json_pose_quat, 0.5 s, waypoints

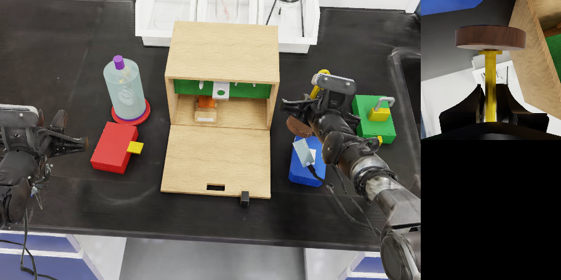R 609 -193 125, 89 12 -44, 0 96 27, 11. L 460 306 215, 95 0 -31, 0 100 1, 23. Camera 17 -17 816, 56 4 -82, 7 -100 0
{"right": {"position": [0.609, -0.193, 0.125], "rotation": [0.515, 0.071, 0.847, 0.114], "gripper": 0.011}, "left": {"position": [0.460, 0.306, 0.215], "rotation": [0.589, 0.005, 0.808, 0.004], "gripper": 0.023}}

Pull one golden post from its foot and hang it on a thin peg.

{"right": {"position": [0.549, -0.152, 0.147], "rotation": [0.397, 0.149, 0.879, 0.217], "gripper": 0.000}, "left": {"position": [0.454, 0.266, 0.215], "rotation": [0.607, 0.103, 0.788, 0.017], "gripper": 0.036}}
